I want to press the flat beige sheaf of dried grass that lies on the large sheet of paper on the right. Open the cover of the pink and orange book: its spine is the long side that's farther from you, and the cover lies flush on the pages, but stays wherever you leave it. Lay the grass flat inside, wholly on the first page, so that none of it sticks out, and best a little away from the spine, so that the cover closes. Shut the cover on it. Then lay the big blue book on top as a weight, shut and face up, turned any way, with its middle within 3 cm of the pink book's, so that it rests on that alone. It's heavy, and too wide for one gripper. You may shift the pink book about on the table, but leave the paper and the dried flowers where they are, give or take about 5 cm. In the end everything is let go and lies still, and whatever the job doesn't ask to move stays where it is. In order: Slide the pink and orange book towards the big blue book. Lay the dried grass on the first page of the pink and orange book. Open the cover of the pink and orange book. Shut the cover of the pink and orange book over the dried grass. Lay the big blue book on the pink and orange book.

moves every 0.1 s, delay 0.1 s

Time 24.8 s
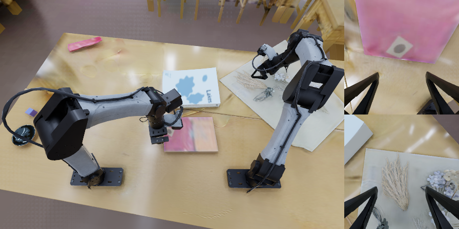C563 R608667396463588529571507570098 L485672316498600498521499402098

R495503498499499503500 L500499502
R495502497499499503500 L500499502
R495502497498499503500 L500499502
R495502496498499503500 L500499502
R495502496498499503500
R495502497499499503500
R495502497498499503500
R493513494498498503500 L506497495502493499495
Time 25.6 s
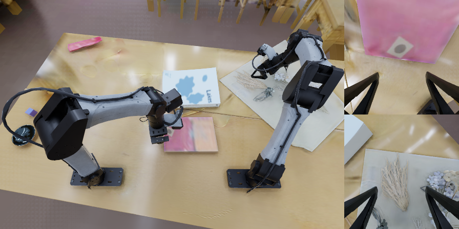C563 R608667397463588529571507570098 L485672316498600499521499402098

R491524491498498503500 L513494490503485498495
R490532490498498503500 L519492486504478497494
R491528493500498502500 L524492483505475497494
R494517502504498501500 L524492484505472496494
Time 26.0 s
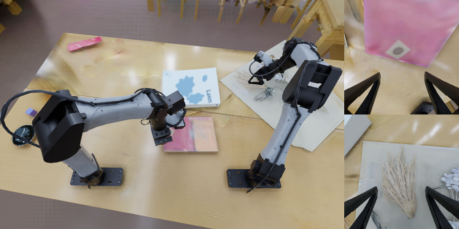C563 R606676393460589524571513569098 L489670314499600501534501406091

R495512505505498500500 L523493485505471496494
R495510504504498501500 L523493485505470496494
R493511501503498501500 L523492486505470496494
R489510495 L524493486505470496494
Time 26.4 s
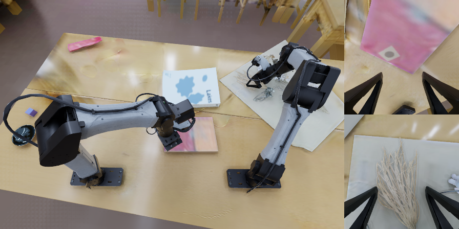C563 R606681393461588527571510570098 L496668308502600506556504417082

R485509489 L522496486505469497494
R482508485 L520501485504469498494
R479507483497498502500 L519506484504469499494
R478507481497498502500 L518510484504470500494
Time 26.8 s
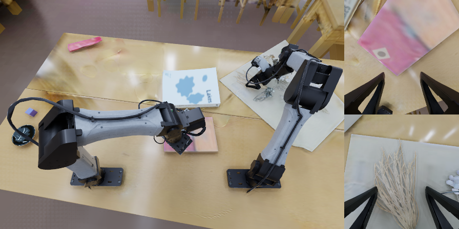C563 R605682393462587532571505571098 L504664303506599512577503436073

R480508482497499501500 L519510484504470500494
R484509485498499499500 L520510485505470499494
R487509487499500497500 L519510486505469499494
R488509488498500497500 L518511485505469500494
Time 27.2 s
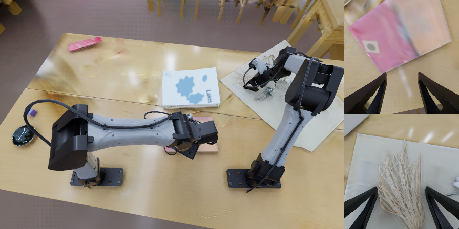C563 R603682391463586534570501571098 L512664297506599516591501459064

R488509488497500498500 L518511485505469500494
R491509490497499498495 L514518487505471500494
R492509490496499498495 L509524490506471501494
R493509490495499499494 L502523495505479502494
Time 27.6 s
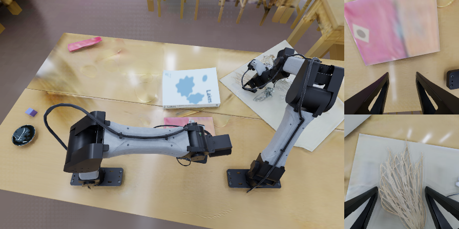C563 R601682390464586536570500571095 L519665292505598521599498486055

R494509491495499498494 L499517499504487503494
R494509491496499498494 L497510501503493502494
R495509492496499498494 L498508501503497503494
R495509492496499498495 L497509501502499503494
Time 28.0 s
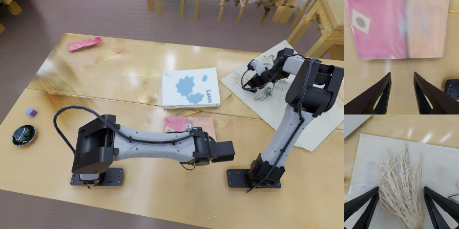C563 R601682390464586536570500571091 L520668292502597523600498500046

R495509492496499498495 L497509500502500503494
R495509492496500498507 L497510500502500504494
R495509492496500498500 L497510500502500504494
R495509492496499498500 L497510500502501504494
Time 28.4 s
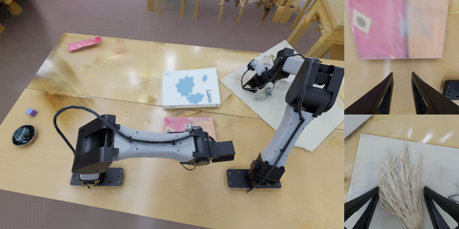C563 R601682390464586536570500571091 L520668292502597523600498501038

R495509492496499498500 L497510500502501504494
R495509492496499498500 L497510500502501504494
R495509492496500498500 L496510500502501504494
R495509492496500498500 L496510500502501504494
